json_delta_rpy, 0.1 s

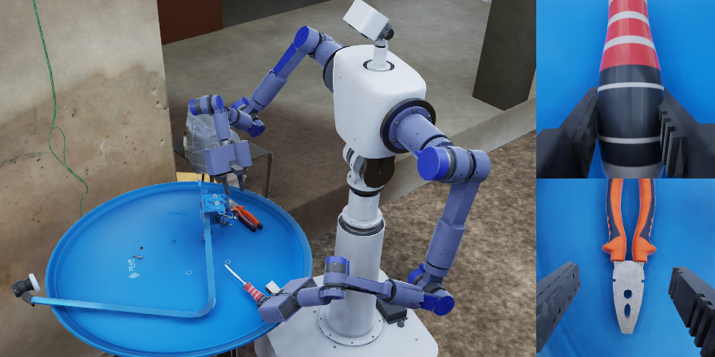R 418 -110 120, -2 48 -88, 94 31 14, 49. L 466 314 29, 40 -68 -62, -86 -50 0, 24. Camera 875 1474 1288, -28 -78 -56, -94 34 0

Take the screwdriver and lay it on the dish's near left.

{"right": {"grip": 0.61}, "left": {"grip": 0.57}}
